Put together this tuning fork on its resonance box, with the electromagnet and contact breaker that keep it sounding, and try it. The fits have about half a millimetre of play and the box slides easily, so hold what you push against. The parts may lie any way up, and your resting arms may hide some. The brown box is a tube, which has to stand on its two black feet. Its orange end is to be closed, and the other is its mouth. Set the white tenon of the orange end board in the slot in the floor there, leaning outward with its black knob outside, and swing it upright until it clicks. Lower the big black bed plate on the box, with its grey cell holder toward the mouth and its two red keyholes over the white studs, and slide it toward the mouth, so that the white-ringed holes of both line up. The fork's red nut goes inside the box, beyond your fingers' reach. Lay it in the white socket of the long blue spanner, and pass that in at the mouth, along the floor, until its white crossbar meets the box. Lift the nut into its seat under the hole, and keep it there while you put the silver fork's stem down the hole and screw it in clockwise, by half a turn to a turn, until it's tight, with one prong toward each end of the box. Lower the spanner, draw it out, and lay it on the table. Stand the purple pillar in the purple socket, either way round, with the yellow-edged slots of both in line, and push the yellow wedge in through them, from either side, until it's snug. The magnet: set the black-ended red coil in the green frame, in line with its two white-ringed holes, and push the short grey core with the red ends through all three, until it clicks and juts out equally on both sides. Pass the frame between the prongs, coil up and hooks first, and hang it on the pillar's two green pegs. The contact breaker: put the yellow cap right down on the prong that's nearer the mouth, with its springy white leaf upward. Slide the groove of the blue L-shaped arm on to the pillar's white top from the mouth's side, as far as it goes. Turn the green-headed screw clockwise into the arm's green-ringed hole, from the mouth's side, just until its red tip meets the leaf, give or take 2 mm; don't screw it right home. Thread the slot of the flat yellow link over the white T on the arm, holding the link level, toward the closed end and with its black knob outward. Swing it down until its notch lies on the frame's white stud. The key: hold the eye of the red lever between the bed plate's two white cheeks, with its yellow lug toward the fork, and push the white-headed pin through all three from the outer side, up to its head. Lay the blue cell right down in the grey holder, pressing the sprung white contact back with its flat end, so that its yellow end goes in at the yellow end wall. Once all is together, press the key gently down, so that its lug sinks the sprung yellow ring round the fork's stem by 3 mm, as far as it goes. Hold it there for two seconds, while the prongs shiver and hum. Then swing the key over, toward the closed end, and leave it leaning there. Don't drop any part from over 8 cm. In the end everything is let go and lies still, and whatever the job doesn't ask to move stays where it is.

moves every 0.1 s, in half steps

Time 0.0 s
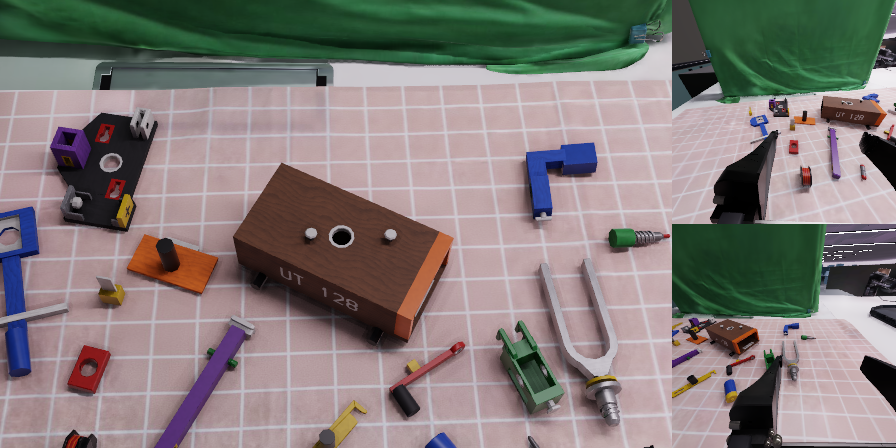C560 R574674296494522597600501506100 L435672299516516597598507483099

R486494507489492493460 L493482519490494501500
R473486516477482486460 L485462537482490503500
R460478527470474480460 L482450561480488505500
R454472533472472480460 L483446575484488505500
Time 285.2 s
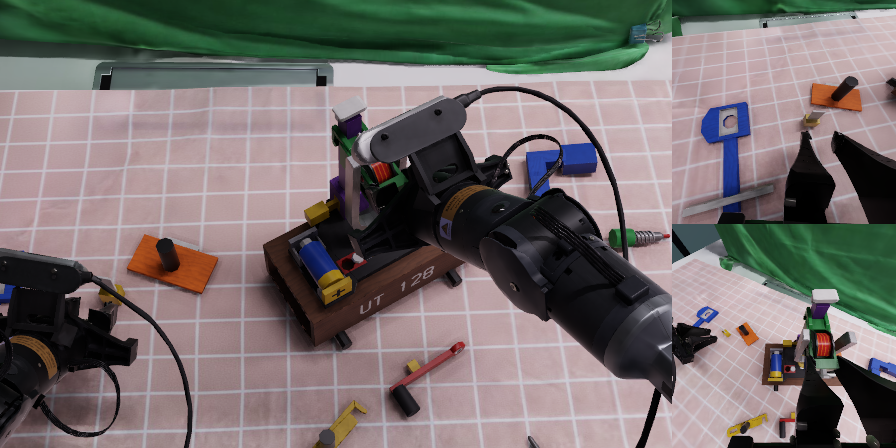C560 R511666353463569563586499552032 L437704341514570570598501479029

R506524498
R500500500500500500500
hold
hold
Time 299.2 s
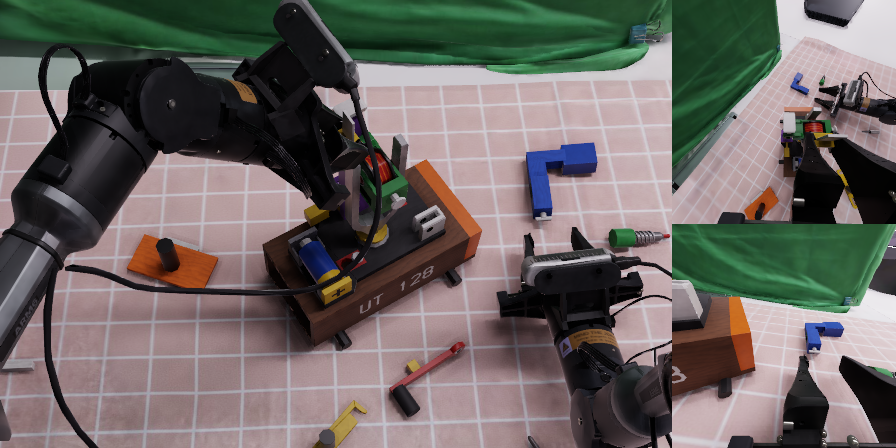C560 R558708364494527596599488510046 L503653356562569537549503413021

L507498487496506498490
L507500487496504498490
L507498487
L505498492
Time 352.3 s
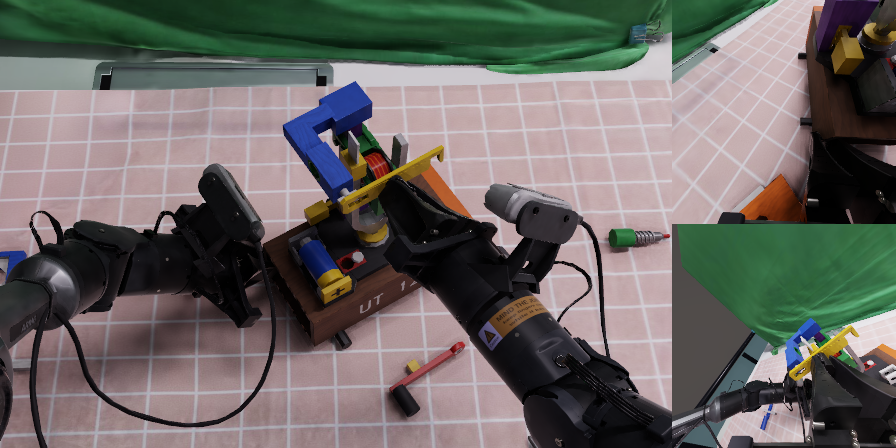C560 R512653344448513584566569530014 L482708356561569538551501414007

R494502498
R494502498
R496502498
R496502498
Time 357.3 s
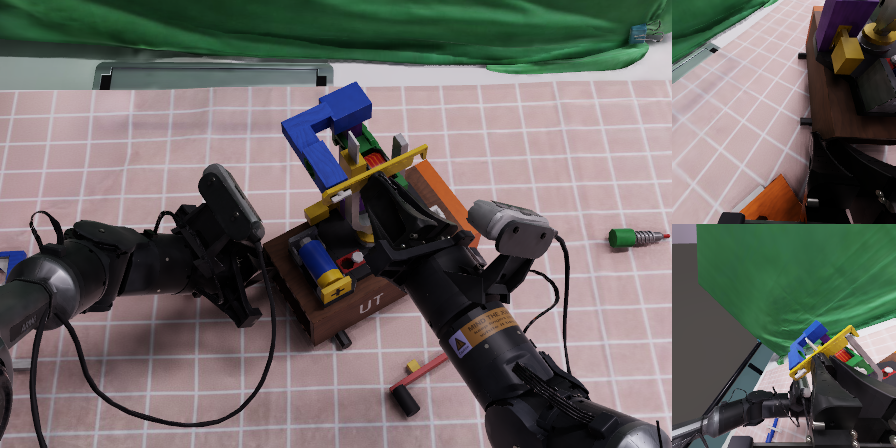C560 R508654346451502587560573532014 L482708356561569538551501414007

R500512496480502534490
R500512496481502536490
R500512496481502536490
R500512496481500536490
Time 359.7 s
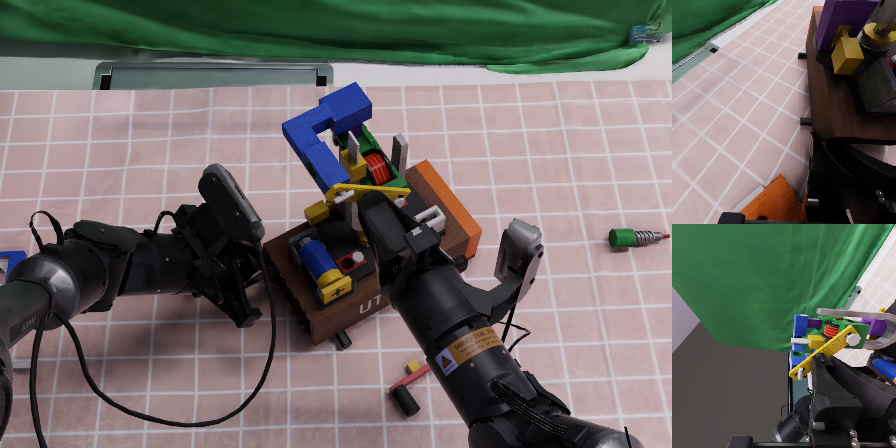C560 R507659345452501588505600502014 L482708356561569538551501414007

R496506498493498513490
R496504498496500506490
hold
hold
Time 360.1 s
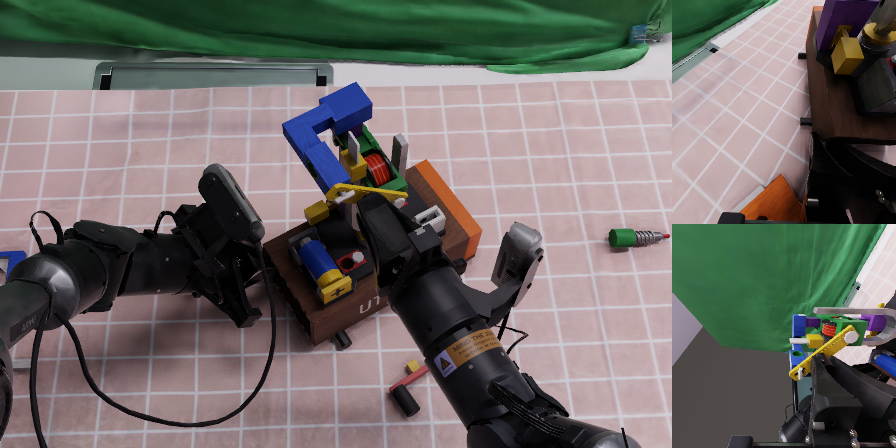C560 R506660345452501588501600500014 L482708356561569538551501414007

hold
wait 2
R498502500498498500526
R498502500498498500526
R498502500498498500520
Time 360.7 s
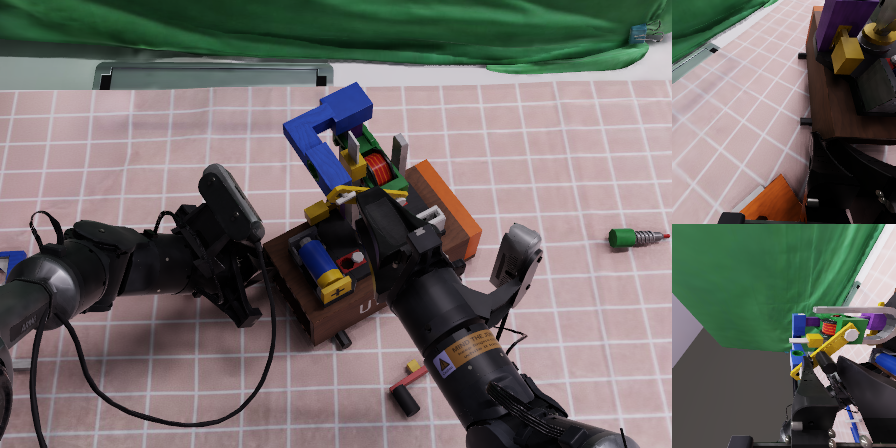C560 R506660344452501588501600499038 L482708356561569538551501414007

hold
hold
hold
hold
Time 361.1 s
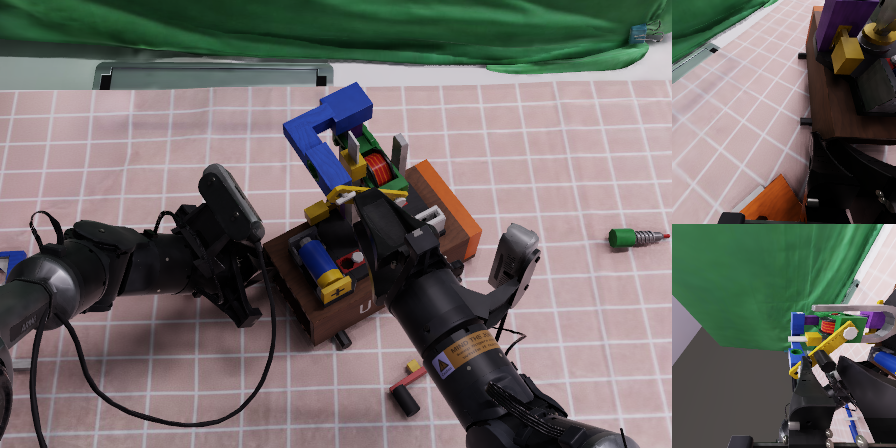C560 R506660344451502587501600499039 L482708356561569538551501414007

hold
hold
R509498489
R518498479502502500500
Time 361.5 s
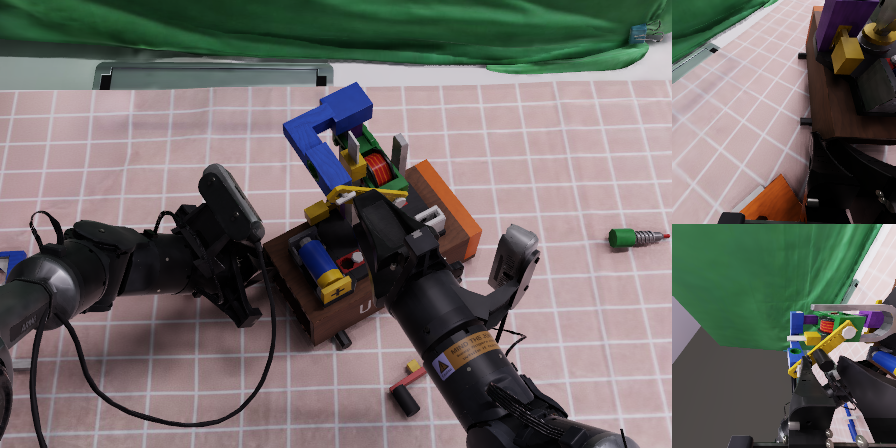C560 R506661344451503587502600498039 L482708356561569538551501414007

R525496464
R531488456
R540476469494504496500
R551470484483508491500
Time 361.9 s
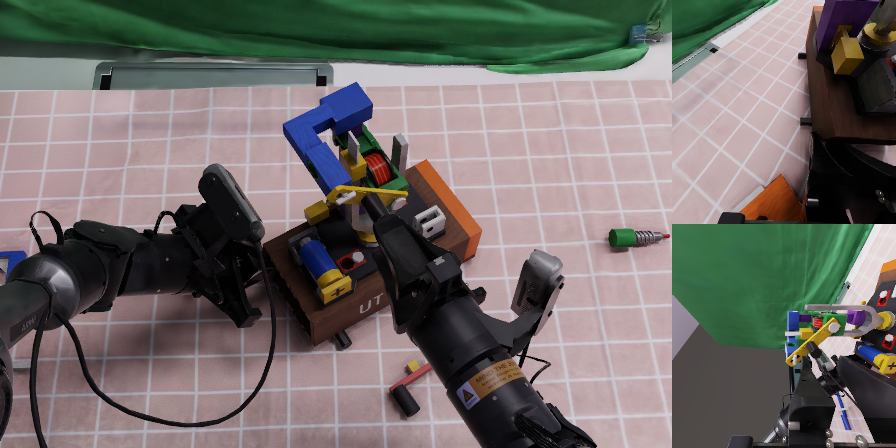C560 R510660338451506587504600496039 L482708356561569538551501414007

R557492510471510486500
R562520530463510483500
R559536546459510483500
R554540550461508485500
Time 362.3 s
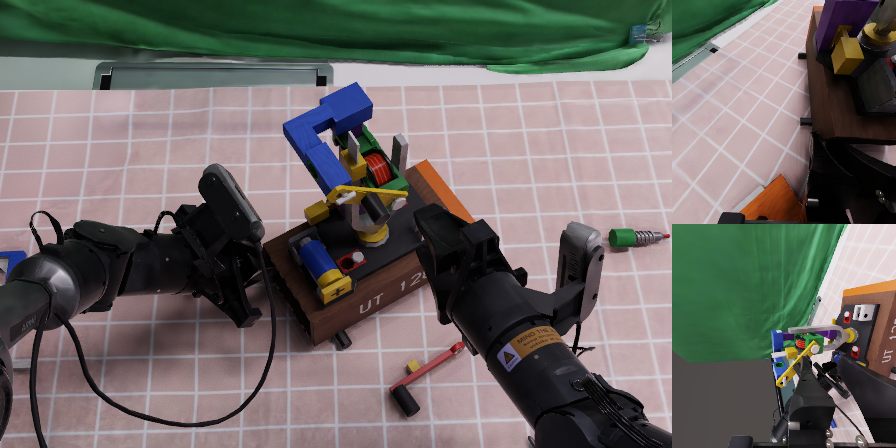C560 R520664342457529586512596474039 L482708356561569538551501414007

R535524534475506490500
R533528538475506490500
R535538546469506486500
R531530538473504490500
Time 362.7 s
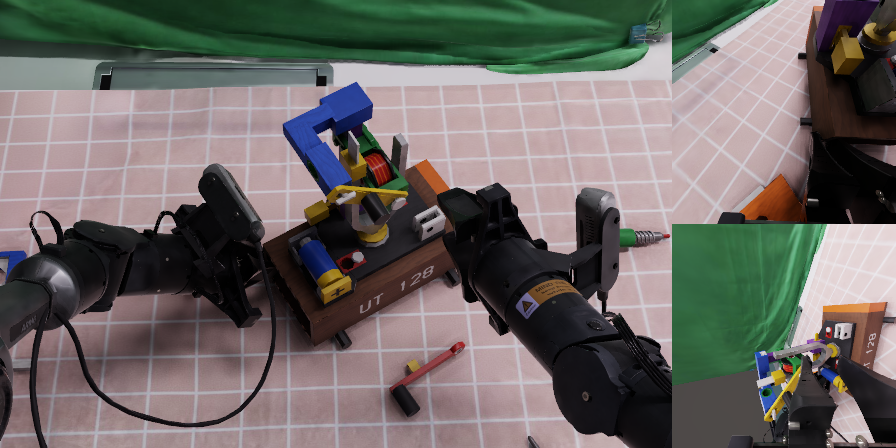C560 R526669348462545581518589459039 L482708356561569538551501414007

R535532538471504492500
R541538543467504490500
R533528538475504490500
R539530537473504488500
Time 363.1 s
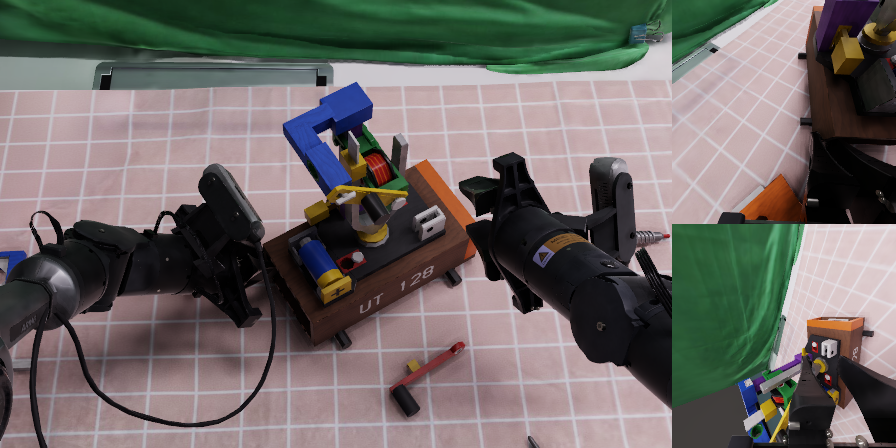C560 R532675354466560573521580444039 L482708356561569538551501414007

R547532541469506486500
R541524533475506490500
R548524529473506488500
R556528532469508486500
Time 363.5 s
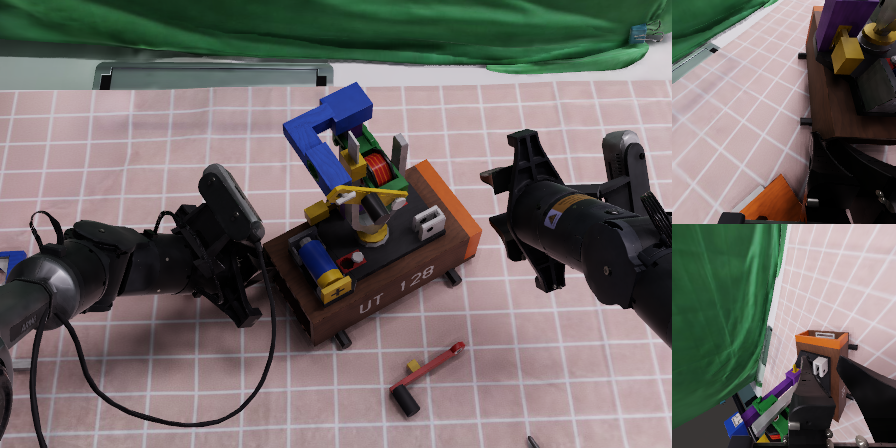C560 R539680360473573563525569432039 L482708356561569538551501414007

R548520527475506490500
R556522522473508488500
R564524523471508486500
R553518518475508488500
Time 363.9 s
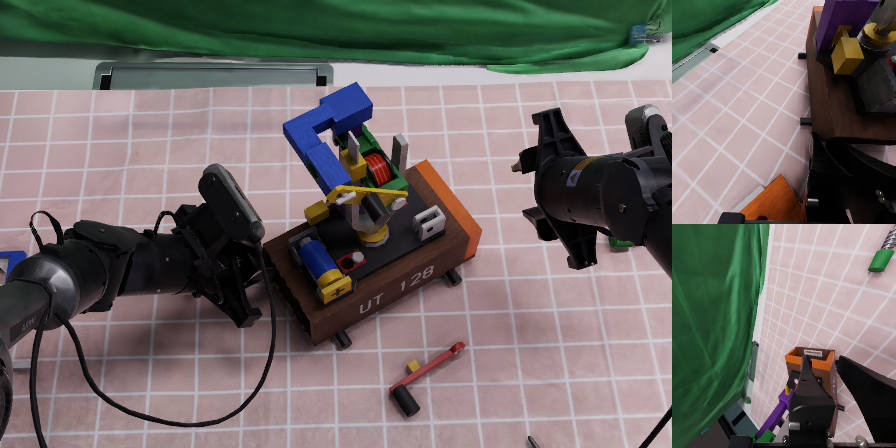C560 R548684364481584552527555421039 L482708356561569538551501414007

R561520516475510486500
R569520513471512486500
R559516512477510488500
R567520505475512488500
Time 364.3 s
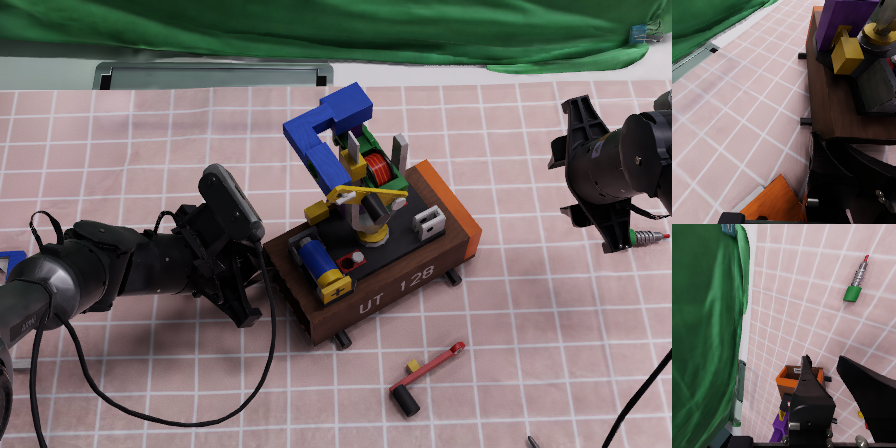C560 R558688366491591540526541413039 L482708356561569538551501414007

R573522505473514486500
R562520503477512488500
R566526497477514486500
R566530495477514486500
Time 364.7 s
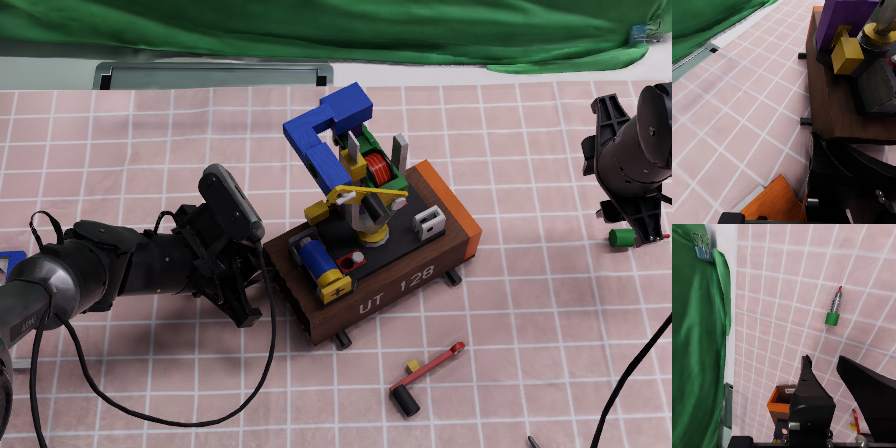C560 R569692367500596528523527407039 L482708356561569538551501414007

R564530495477516488500
R556532494481514489500
R544528493485512493500
R534526494490508495500
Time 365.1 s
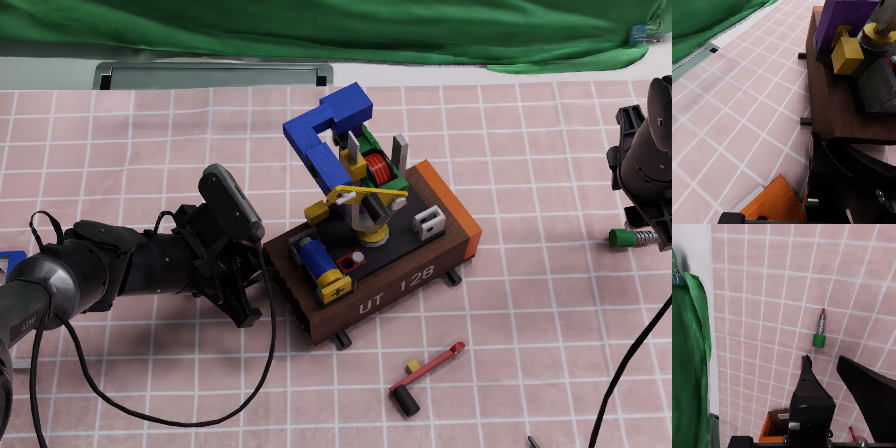C560 R577698366508598518519516403039 L482708356561569538551501414007

R528520494492508497500
R524516494494506496500
R520512497494506498500
R518510497496506498500
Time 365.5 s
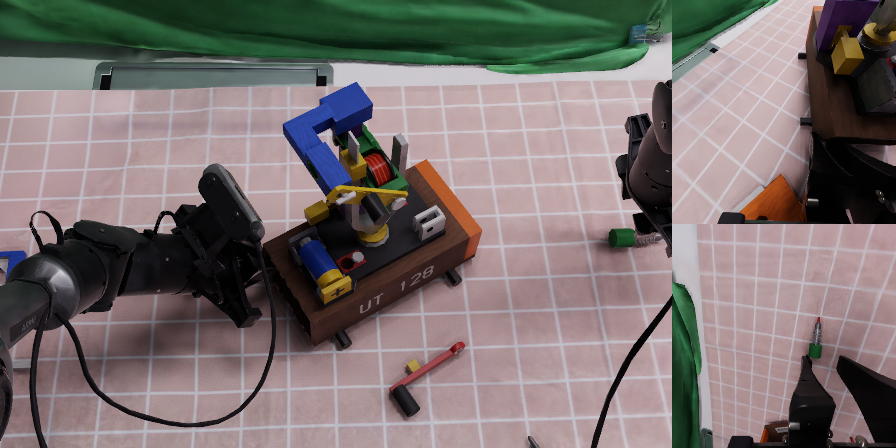C560 R580701366510598514517513402039 L482708356561569538551501414007

R516510497496506498500
R516510497496504498500
R516510497496504498500
R512506497
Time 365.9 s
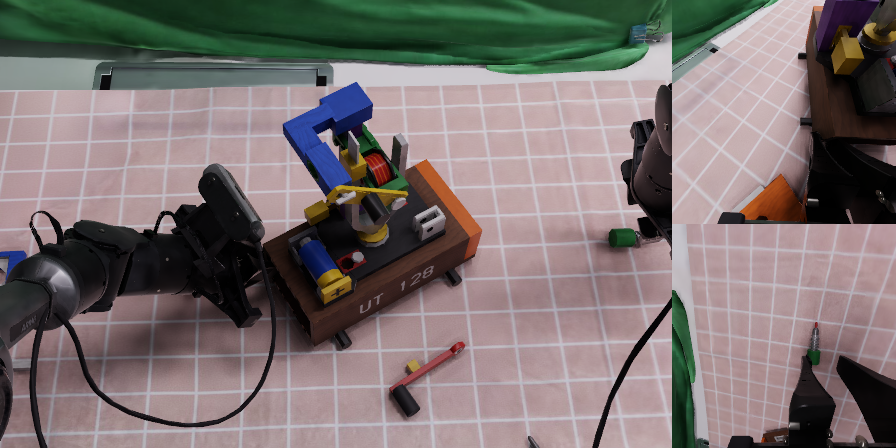C560 R582703365511599512515511402039 L482708356561569538551501414007

R508502499
R504498500
R504498500
R504498500
R504498500
R504498500
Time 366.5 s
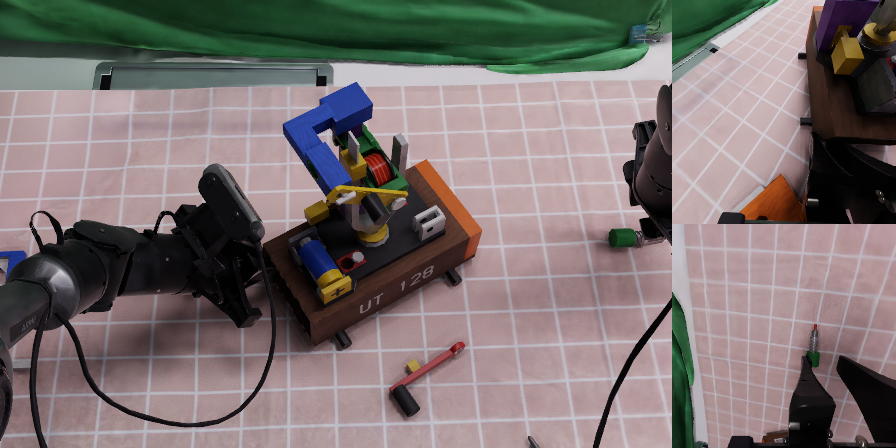C560 R583703365511599512515510402039 L482708356561569538551501414007

hold
hold
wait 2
R502518502
R506534504500502500500
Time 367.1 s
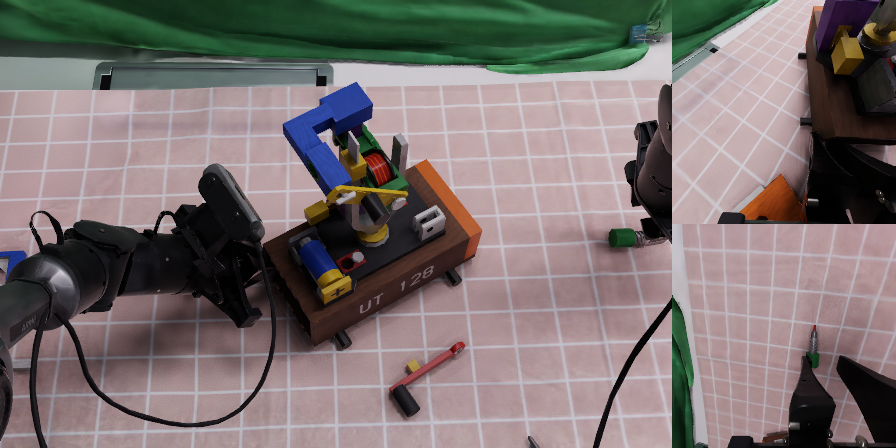C560 R583704365511599511514510401039 L482708356561569538551501414007

R508542505
R506534502
R504528502
R502526502
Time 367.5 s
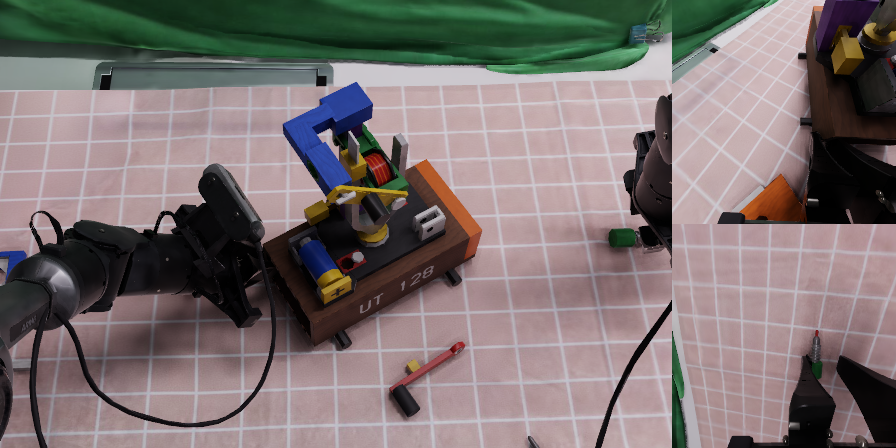C560 R584708365511599511513509401039 L482708356561569538551501414007

R500520502
R502522500
R502522500
R502522502
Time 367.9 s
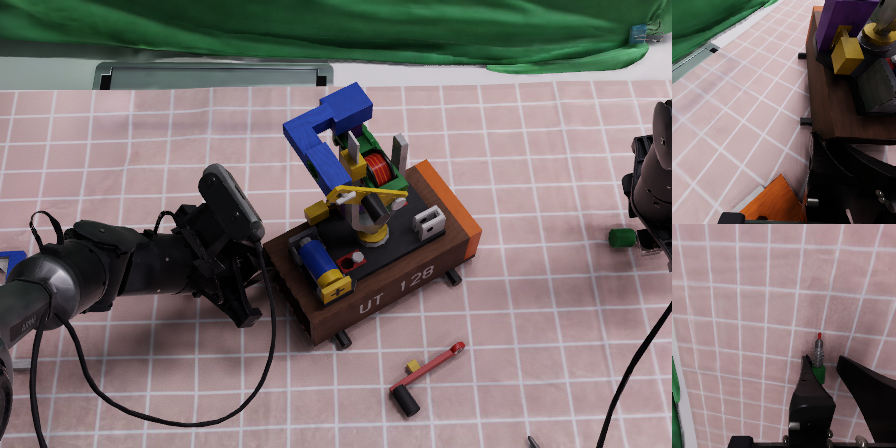C560 R585711366511599511513509401039 L482708356561569538551501414007

R502522502
R500522500
R500522500
R500518500
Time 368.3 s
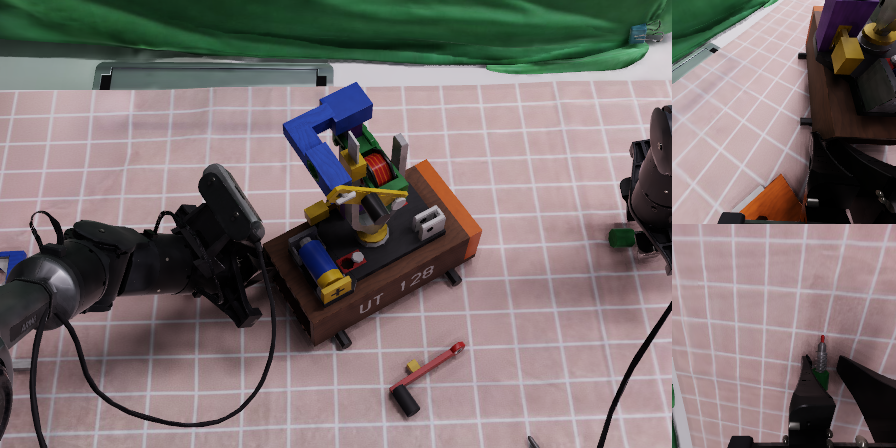C560 R585713366512599511513509401039 L482708356561569538551501414007

R500512500
R500508498
R500506498
R500506498
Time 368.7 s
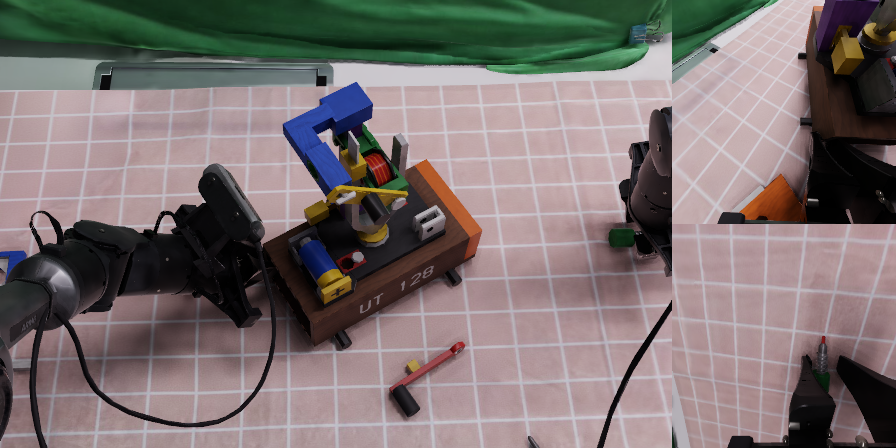C560 R585714366512599510513509401039 L482708356561569538551501414007

R500506498
hold
hold
hold
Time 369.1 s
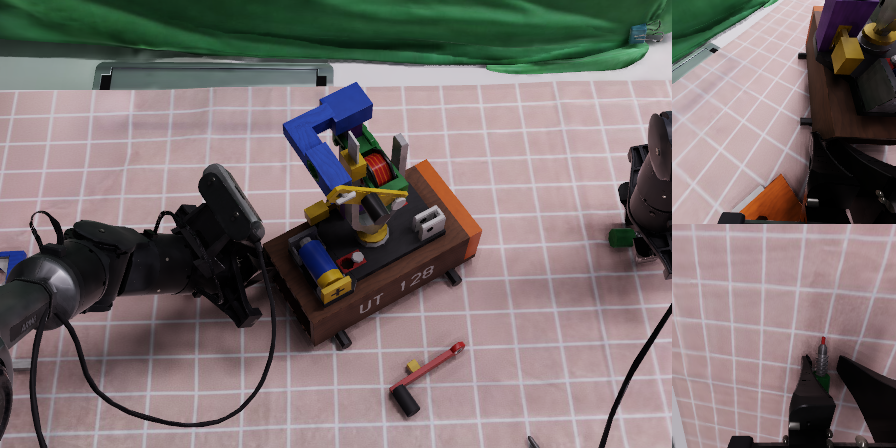C560 R585715366511599511513509401039 L482708356561569538551501414007

hold
hold
R500498502500500500461
R500498502500500500461
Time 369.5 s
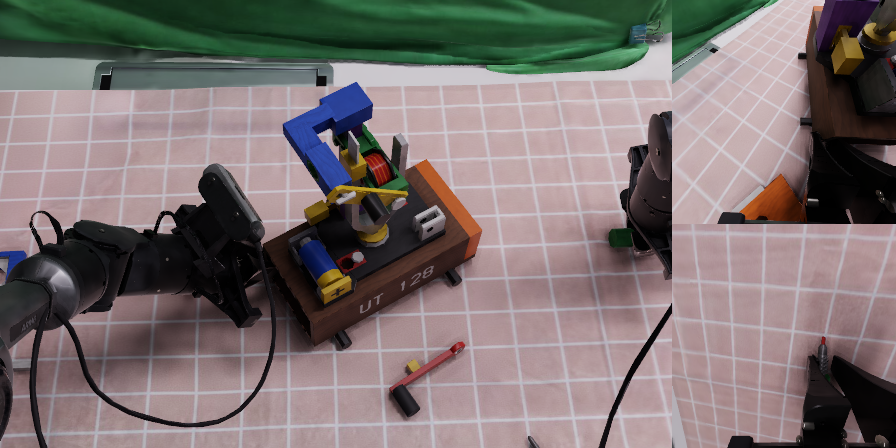C560 R585715366511599511513509401019 L482708356561569538551501414007

R500498500500500500476
R500498500500500500488
R500498502500500500488
R500498500500500500488
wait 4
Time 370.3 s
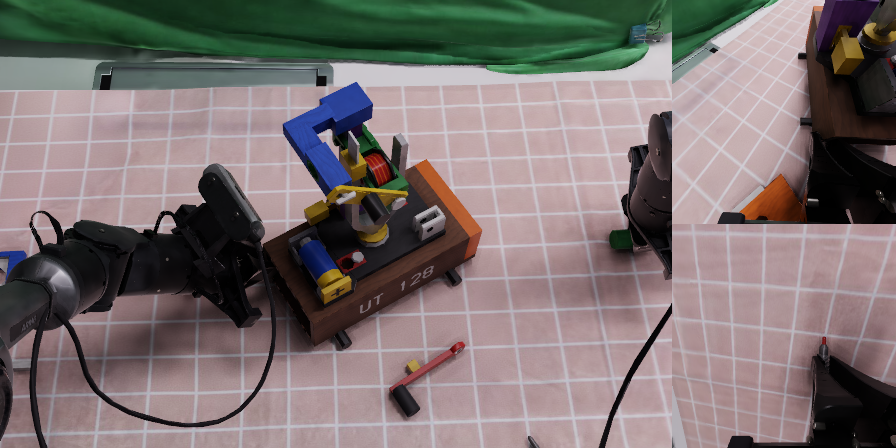C560 R585715366511599511513509401014 L482708356561569538551501414007

L500500500500500500538
L500500500500500500538
L500498500500500500525
L502498500500502500506
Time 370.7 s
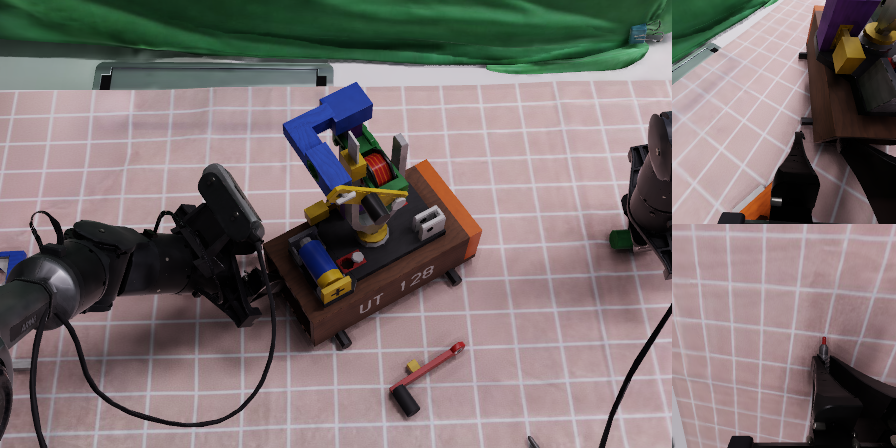C560 R585715366511599511513509401014 L481708356561570538551502414043

hold
hold
hold
hold
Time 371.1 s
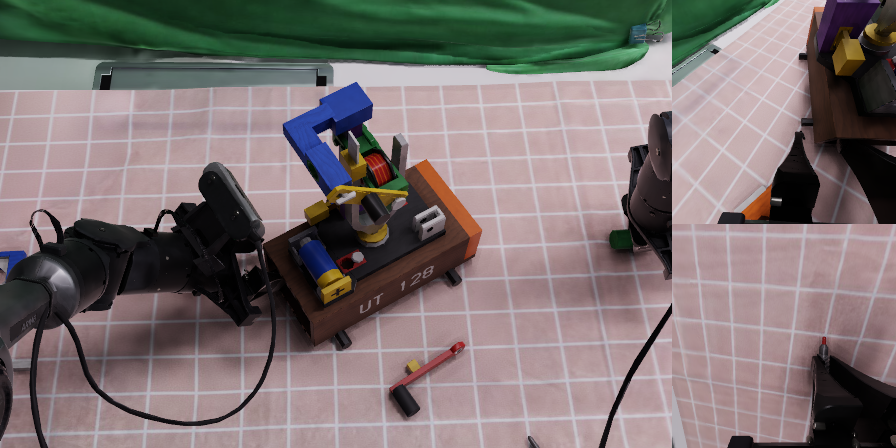C560 R585715366511599511513509401014 L481708357561570538551502414043

hold
R498486500 L491490493
R498470500 L481480489
R488444499 L474466480
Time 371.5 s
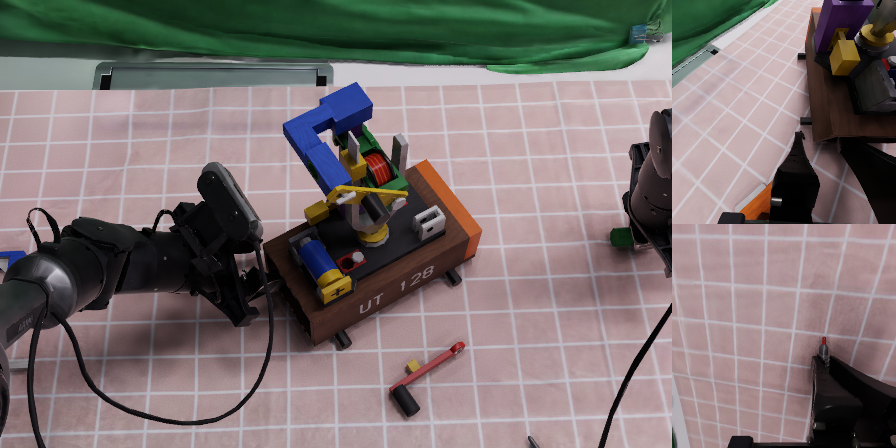C560 R585713366512599511513509401014 L481707356561570537550502414043

R480422497500498504490 L466456474
R447408488503496510490 L481434459502508500500
R416406478505494516490 L498418446504516500500
R402422473503492520490 L512416439504522502500
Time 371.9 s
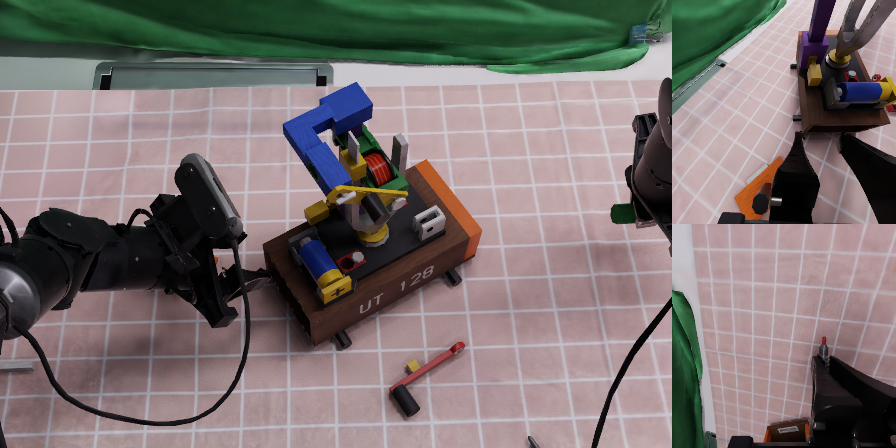C560 R579698365508599514514513402014 L478695351563569536546505411043

R402442471504492522490 L519424436504524504500
R409456469501494520490 L519432436502524506500
R436476473499496514490 L517452453502518504500
R436478471499496514490 L517450453502518506500
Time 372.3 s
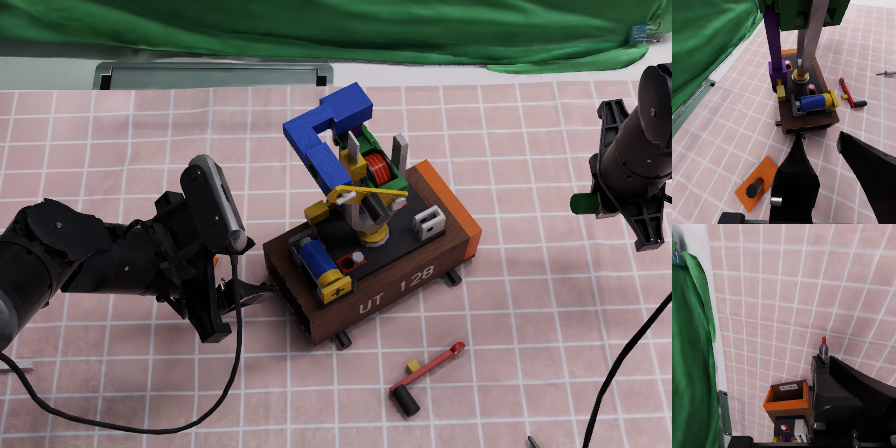C560 R567690362499598518516518403014 L481685342565570530535507407043

R427478465499496516490 L518442451507518508500
R417472462499494520490 L520432442509520509500
R434480469499496516490 L515448457507516508500
R433480467499496516490 L509448457507514508500
